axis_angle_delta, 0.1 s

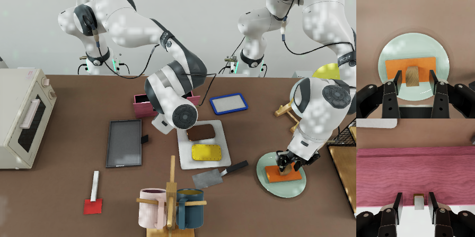R 428 -34 137, -71 -11 -70, 14 -99 2, 38. L 690 390 97, 11 0 -99, 2 -100 0, 50. Camera 1059 -28 894, -59 3 -81, 2 100 3

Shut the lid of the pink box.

right position: 0.0 -0.5 0.2; rotation: 0.51 -0.28 0.81 1.1
left position: -1.7 -2.5 2.6; rotation: -0.24 -0.16 -0.96 12.0; gripper: 5.0
